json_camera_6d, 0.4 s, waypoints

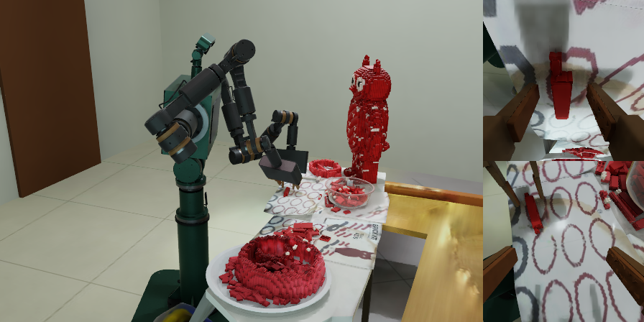R 180 90 1884, 35 55 76, 83 19 -52, 72. L 192 101 2027, -8 100 2, 97 8 -22, 37. Base. Camera 816, 0 -94 -34
{"right": {"position": [0.180, 0.090, 1.884], "rotation": [0.429, -0.816, 0.388, 0.835, 0.193, -0.516], "gripper": 0.072}, "left": {"position": [0.192, 0.101, 2.027], "rotation": [0.216, -0.001, 0.976, 0.973, 0.083, -0.215], "gripper": 0.037}, "base": [0.000, 0.000, 0.000]}

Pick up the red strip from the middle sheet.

{"right": {"position": [0.180, 0.090, 1.884], "rotation": [0.438, -0.810, 0.391, 0.829, 0.196, -0.524], "gripper": 0.072}, "left": {"position": [0.191, 0.109, 2.027], "rotation": [0.216, -0.001, 0.976, 0.973, 0.083, -0.215], "gripper": 0.007}, "base": [0.000, 0.000, -0.001]}
